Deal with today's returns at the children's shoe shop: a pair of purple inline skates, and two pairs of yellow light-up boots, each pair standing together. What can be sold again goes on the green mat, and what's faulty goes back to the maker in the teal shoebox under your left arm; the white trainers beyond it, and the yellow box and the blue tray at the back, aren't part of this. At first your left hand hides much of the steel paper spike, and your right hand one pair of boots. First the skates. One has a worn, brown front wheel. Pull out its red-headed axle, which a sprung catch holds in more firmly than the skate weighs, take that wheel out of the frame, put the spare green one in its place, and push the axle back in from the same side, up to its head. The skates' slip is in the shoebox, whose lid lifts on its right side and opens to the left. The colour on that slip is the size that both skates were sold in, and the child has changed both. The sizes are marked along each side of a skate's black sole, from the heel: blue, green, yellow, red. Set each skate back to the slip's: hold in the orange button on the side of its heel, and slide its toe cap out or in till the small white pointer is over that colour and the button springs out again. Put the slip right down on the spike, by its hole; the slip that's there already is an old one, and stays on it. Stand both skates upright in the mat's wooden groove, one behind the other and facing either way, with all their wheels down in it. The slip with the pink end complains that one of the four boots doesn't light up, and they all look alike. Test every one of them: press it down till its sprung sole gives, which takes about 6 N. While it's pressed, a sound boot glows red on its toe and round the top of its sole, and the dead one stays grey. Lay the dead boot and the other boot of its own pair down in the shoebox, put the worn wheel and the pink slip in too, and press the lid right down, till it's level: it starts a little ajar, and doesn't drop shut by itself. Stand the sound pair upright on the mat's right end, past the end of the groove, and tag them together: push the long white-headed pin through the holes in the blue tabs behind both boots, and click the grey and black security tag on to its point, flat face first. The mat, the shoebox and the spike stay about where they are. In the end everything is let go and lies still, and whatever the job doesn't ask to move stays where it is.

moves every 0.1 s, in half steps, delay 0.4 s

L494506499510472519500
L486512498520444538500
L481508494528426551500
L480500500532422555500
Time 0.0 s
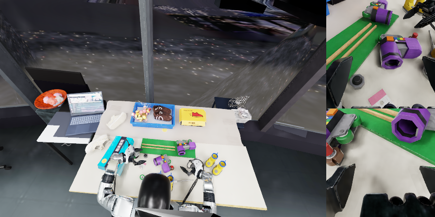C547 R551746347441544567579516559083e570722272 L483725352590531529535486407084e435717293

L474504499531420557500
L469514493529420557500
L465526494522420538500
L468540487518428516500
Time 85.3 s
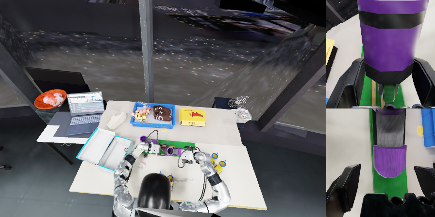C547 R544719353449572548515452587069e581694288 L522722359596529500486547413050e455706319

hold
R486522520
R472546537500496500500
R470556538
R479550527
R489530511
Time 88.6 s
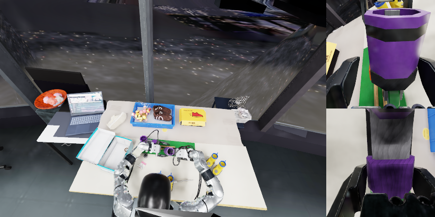C547 R538728359450573547513453587051e577699294 L523720359596528500485549414068e455706319

R500496502 L496504500
L496504500
L505482489503466508500
L511462477508434513500
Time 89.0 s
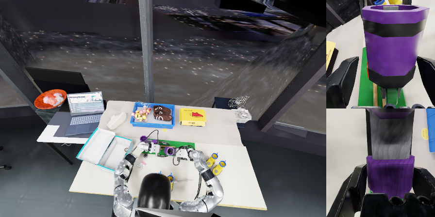C547 R538727359450572547513452587051e577699294 L523721359596529500485548413069e455706319

L516460464511418509500
L526468465511416493500
L509478487513410474500
L498478500516408464500
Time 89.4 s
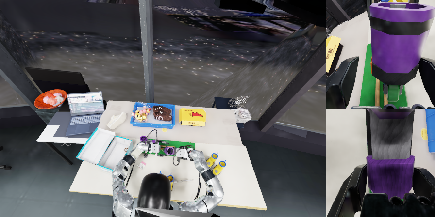C547 R538727359450572548514452586051e577699294 L521719360595530513497548412069e452706318

L491484505513438474500
L487488508511468491500
L489490507508490499460
L496494504506496499460
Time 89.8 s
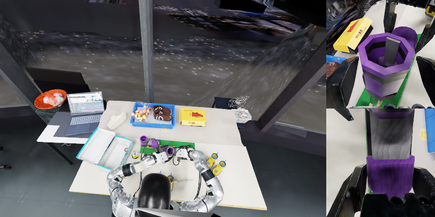C547 R538727359449572548513452586051e577699294 L526714355578522559543550425069e447709314

L500496502504500500460
L502496500504500500460
L502498500502500500460
L502498498502500500460
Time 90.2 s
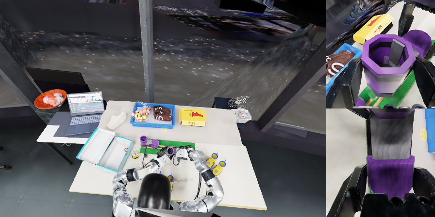C547 R538727359449572548513452587051e577699294 L524713355566515574560549437053e453715312

hold
hold
R496500498
R492498499
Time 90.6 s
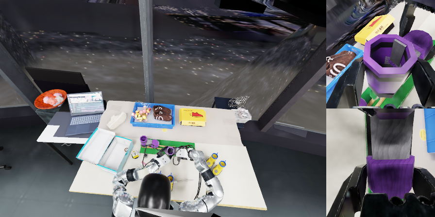C547 R538727360449571548513451586051e577699294 L524713356566514574560550438051e453715312

R488498499
R484498500
R488498499
R490498499
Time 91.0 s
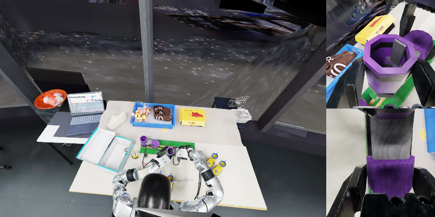C547 R538727360450572548513452586051e577698294 L524713356565513575560550438050e453715312

R490498501
R490498501
R490498501
R490498501
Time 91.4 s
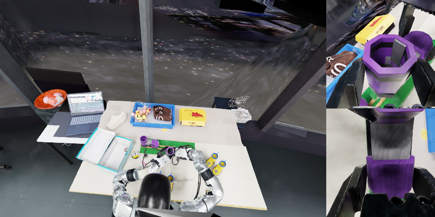C547 R537727359450573548514452587051e576698295 L524713356565513575560551438050e453716312

R492498501
R492496501
R494496501
R494498499
R502500500
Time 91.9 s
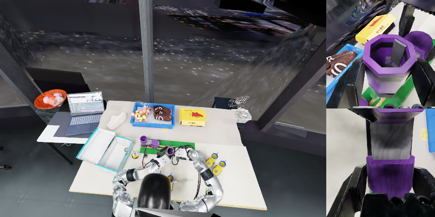C547 R537727359450573548514453587051e576698295 L524713356565514575560551438050e453715312

R510500501
R510500501502498500519
R510502499500498500519
R510504499498502498517
R514508496 L495496507
R514508496496504498500 L495496507
R511508495 L495498507
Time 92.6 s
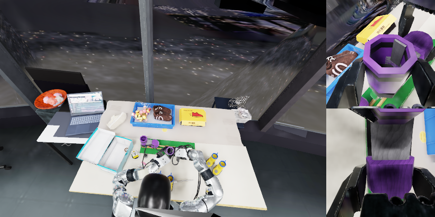C547 R537726360449571548512451586059e576698295 L524713355566514574560551438050e453715312

R509508495 L495498507
R520486484 L496498504
R533466472 L496498502
R536450464499510512500
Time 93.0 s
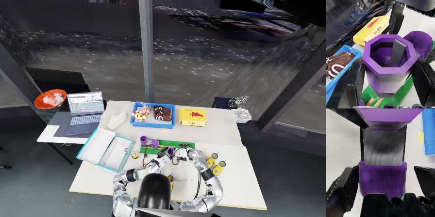C547 R537726360449571549513450586069e577698294 L525713355567514573559550437050e453716312

R530450462499520526500
R530452462499538546460 L496508517480498486490
R530450466503552558460 L493514531461496472490
R535450470503560566462 L491518543445496462490
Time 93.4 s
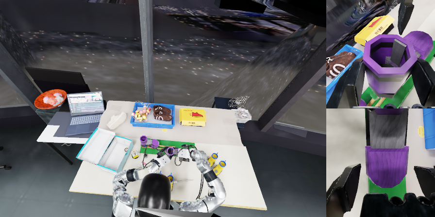C547 R542723357451572549514451586069e579696291 L524713355566513574560550438050e453716312

R539446473506562568481 L493514545445496458490
R569462484501566566493 L487518550450502467490
R592480494497568563500 L480526555455506477490
R617502503493570561500e484552464 L469534562465514494490
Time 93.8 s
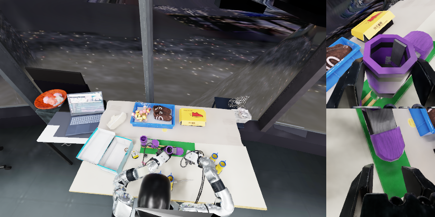C547 R549718350448560560546461579031e583696279 L523715359565518574565536433050e453717311

R633520503487570562500e483548478 L461536569474518503490
R643534500484570554500 L473524545487514506490
R644540496481568544500 L490514519494508503490
R644540490480566518500 L506502497498506498490
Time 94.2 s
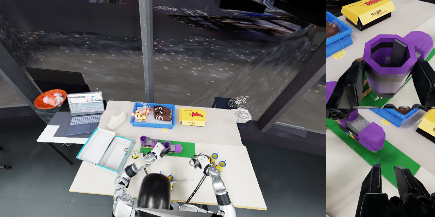C547 R561715347456542579584488553018e583701267 L519720368568528567569505428050e454717311

R643538486477562496500 L508494497
R643534482473560475500 L508492497
R649532481472558463500 L508490497
R599526483477538472500 L508492497
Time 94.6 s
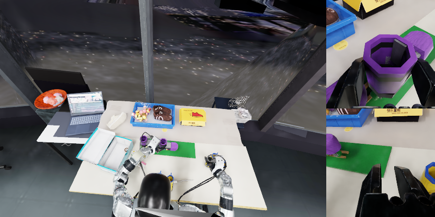C547 R585719347481539590598517513018e581707265 L514725375570536561566499425050e453713314

R549522486486518485500 L506494497
R513512492493504495500 L504498500
R506506495
R504506496
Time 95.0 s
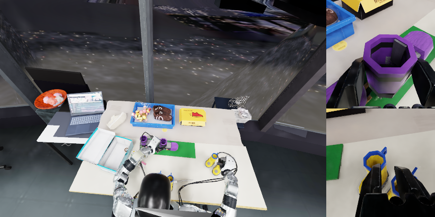C547 R608723346516549585597506478018e582705267 L515725375571536561565499424050e453713314

R504504496
R504506496
R502504498
hold
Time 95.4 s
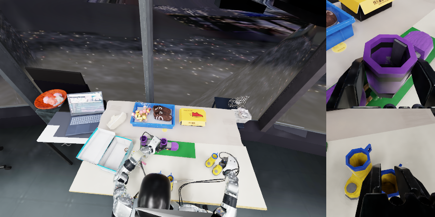C547 R611725345522551583596503473018e583704268 L515724375572535560565499424050e453713314

hold
hold
hold
R500514500 L502508516
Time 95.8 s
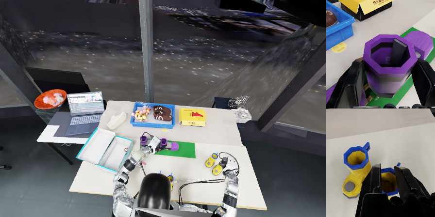C547 R612725345522552582596501473018e583704268 L515724375572535560565499424050e453713314

R500526500 L504516532500502498490
R500536500 L502522534
R500540496496502502500 L495526527
R499536494494502503500 L495528513
R499532490492502505500 L499528506
R496540486491502507500 L498518502
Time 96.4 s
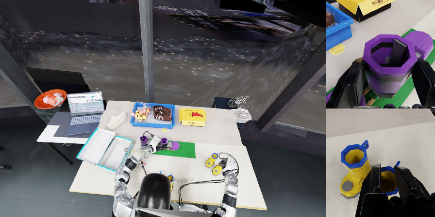C547 R612728344523552582596500473018e582705268 L516725378573534559564497423050e455712315

R496546482489504509500 L498514500
R496544482489504507500 L498508498500500502520
R496542482487502508500 L498506498500500500520
R494540485489502507500 L498506498500500500518
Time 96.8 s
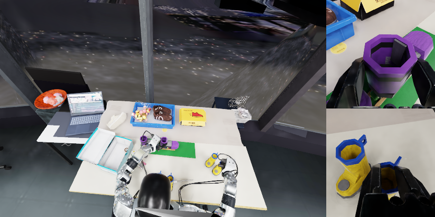C547 R613730345523552582596500473018e582706267 L516729381573534559564498423050e457713316

R494540483489502507500 L496514496
R494538483489502507500 L496514496
R494538483487502510500 L498510498
R494538483487502510500 L498506498
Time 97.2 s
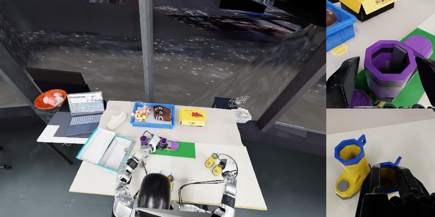C547 R613731345524551583596500473018e582706267 L516729381573532560564498423068e457713316

R494538483487502510500 L500504500
R494538483489502507500
R492538483489502507500
R492538483489502507500
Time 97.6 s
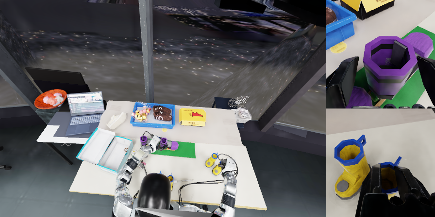C547 R613731345524551583596500473018e582706267 L516730381573533560564498423069e457713315

R494538483489502507500
R494538483489502509500
R494538483489502509500
R494540483489502507500
R493518491492502505500 L487478487
R492496499498500502500 L473458477
R488480503 L467450461500500500500
R489466507500498502500 L470458451498502500500
R470466536 L477488424494504503484
R451466564 L481512405493504507484
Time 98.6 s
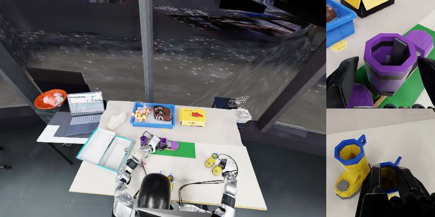C547 R613731345523552582596500473018e582706268 L514729380573534560564499423069e455713315

R440498571 L470534397487500512491
R442532561496498504500 L455538400484494516500
R462546535496500504500 L426542416478482521500
R481548514494500503500 L407544426472476523500
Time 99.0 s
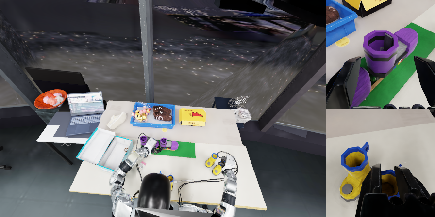C547 R611725348524552582596499472018e582705270 L509725370572537559563499423059e447713310

R496540498494500501500 L392544434471470525500
R495538494492500503500 L388546436469468528500
R493542491491500505500 L388546436469468528500
R492552485487502508500 L388546436467468528500
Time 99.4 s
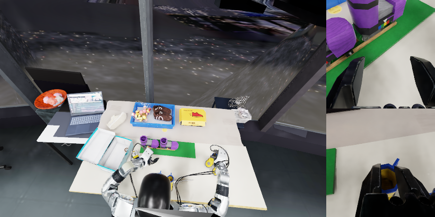C547 R603729357522553582596501473018e580707278 L499733354564551558568498427054e438716300

R492548485487500508500 L427530456478480517500
R490544485487500508500 L469512477491492507500
R488542485487500508500 L493504493
R488542485487500506500 L495506492
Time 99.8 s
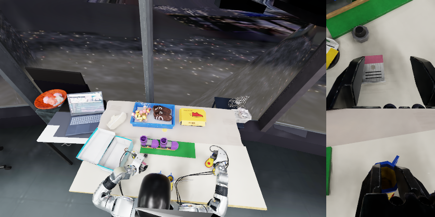C547 R604731358524552582596500472018e579708278 L480741343542570557582499442054e431714291

R488542485487500508500 L493508493
R488542485487500508500 L493508493
R488542485487500508500 L496504496
R488542485487500508500
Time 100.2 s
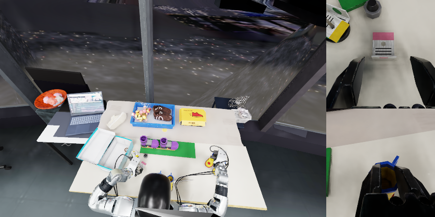C547 R604731358524551582596500472018e579709278 L474742340535575556585500447054e429712288

R488542485487500508500
R488542485487500508500
R488542485487500508500
R487520493491498505500 L505528511
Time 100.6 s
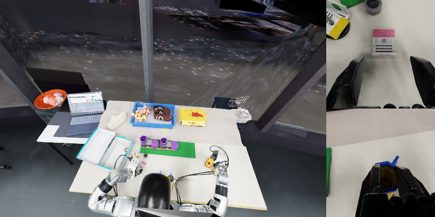C547 R604731358524551582596500472018e579709278 L473743339534576555585500447054e429712287

R486498500496496502500 L509554523
R486482502500498502500 L509556529
R488466501502502502500 L507542523
R492466499508524499536 L506520513
